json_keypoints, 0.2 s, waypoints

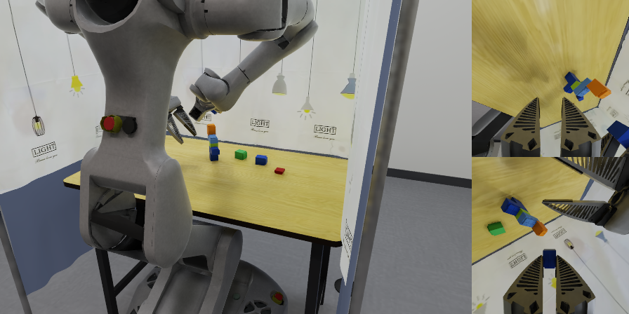R 553 111 224, 86 32 -40, -3 81 58, 32. L 449 186 124, -2 -61 -79, 92 -33 23, 58. Camera -604 -440 529, 86 35 -38, 37 -93 0
{"right": {"points": [450.0, 72.7, 272.2, 553.8, 89.7, 209.0, 552.4, 131.8, 239.0]}, "left": {"points": [452.3, 258.8, 219.1, 485.3, 172.6, 132.9, 413.4, 198.6, 115.2]}}

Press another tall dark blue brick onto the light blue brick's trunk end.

{"right": {"points": [436.9, 74.1, 253.6, 543.1, 113.9, 213.1, 538.2, 131.1, 222.2]}, "left": {"points": [452.2, 258.6, 219.2, 485.9, 172.2, 133.1, 412.8, 198.7, 115.0]}}
